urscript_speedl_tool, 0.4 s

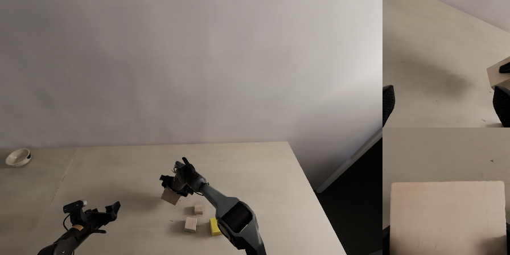R -92 836 411, -29 94 15, 90 32 -30, 79. L -334 715 273, 16 61 78, 92 -39 11, 100. Camera 950, -1 71 70, 100 1 0

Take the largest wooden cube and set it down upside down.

speedl(in_tool([0.052, -0.017, -0.021, 0.22, -0.31, 0.60]), a=5) # right
rq_move(160) # right
speedl(in_tool([0.051, 0.075, 0.057, -0.23, -0.28, -0.24]), a=5) # left
rq_move(0) # left
